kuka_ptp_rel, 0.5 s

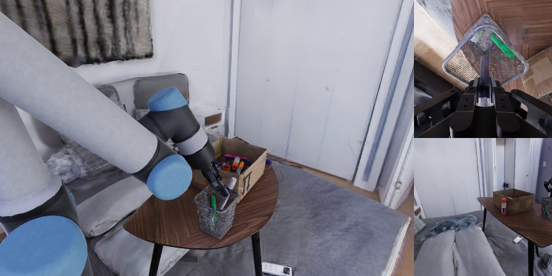R joints -203 -98 146 -165 -101 199, 403 -73 135, 34 -34 -88, 70 71 0, 15. Camera -88 -359 544, 75 51 -42, 57 -82 1

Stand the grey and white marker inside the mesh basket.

PTP_REL {A1 -0.01, A2 5.20, A3 1.73, A4 -6.93, A5 0.01, A6 -0.01}
GRIP(0.1)
